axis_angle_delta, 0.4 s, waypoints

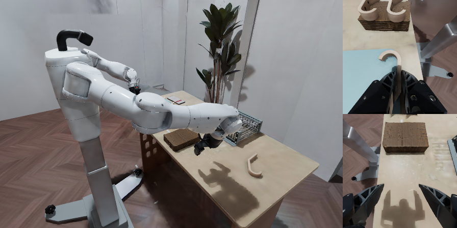R 451 -396 86, -2 42 -91, 100 4 0, 88. L 391 313 29, -1 -53 -85, -100 0 1, 9. Camera -51 -930 688, 44 75 -49, 86 -51 0

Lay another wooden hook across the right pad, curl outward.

right position: 0.0 0.0 0.0; gripper: 8.9
left position: 0.2 -4.7 6.0; rotation: -0.17 -0.97 0.16 0.5; gripper: 0.0
